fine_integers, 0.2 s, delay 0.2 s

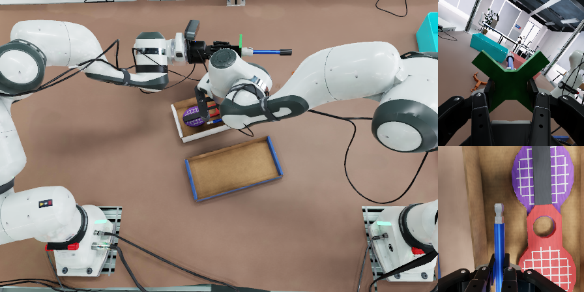R 387 38 37, -4 0 -100, 97 22 -4, 13. L 559 -5 202, -5 -100 4, -86 6 51, 50. Camera -65 22 1036, 33 4 -94, 1 -100 -4
38660,3842,3712,-19358,-24286,377,1340,55944,-492,20191,13576,-8209,7848,4981

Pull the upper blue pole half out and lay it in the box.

39201,3902,3522,-19566,-24505,66,0,56531,-1161,19856,13735,-8006,8133,992
